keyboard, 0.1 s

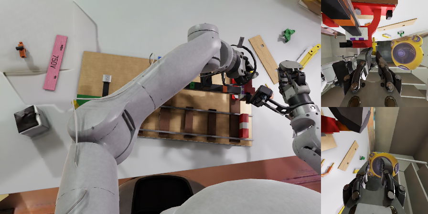R 469 682 305, -10 25 96, -2 -97 25, 29. L 375 717 295, 78 62 3, -2 -2 100, 7. Camera 868, 13 96 24, 99 -14 0

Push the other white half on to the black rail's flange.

L> z17
